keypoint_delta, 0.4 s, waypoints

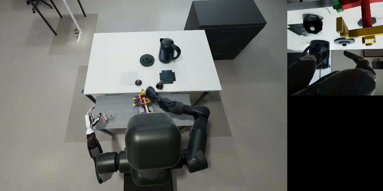R 42 952 463, 9 54 84, -99 0 11, 30, tips -1 99 167, -3 151 182, -10 98 117, -31 99 119, -48 100 120. L -359 932 282, 69 -2 73, -67 -42 62, 52, tips -7 103 160, -6 177 167, 8 110 110, 33 113 109, 41 114 111. Camera 1092, -1 92 40, 100 2 0

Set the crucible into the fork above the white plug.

R595557564536541441553538469t500501500i500501500 L500500500503502497497498503t500499500i500501500
